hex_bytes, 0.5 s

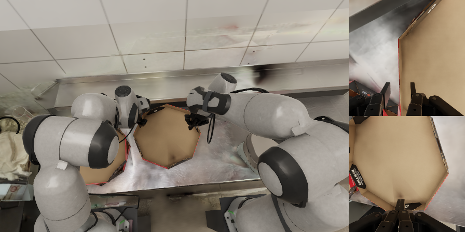R 72 970 387, -35 91 -20, 93 36 1, 1. L -218 1097 456, 1 100 -2, 93 -2 -37, 35. Camera 1213, -1 91 42, 100 1 0

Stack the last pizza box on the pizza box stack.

7FF7FF7FC800800800FFC7FC7FD8267F68077FCFFF
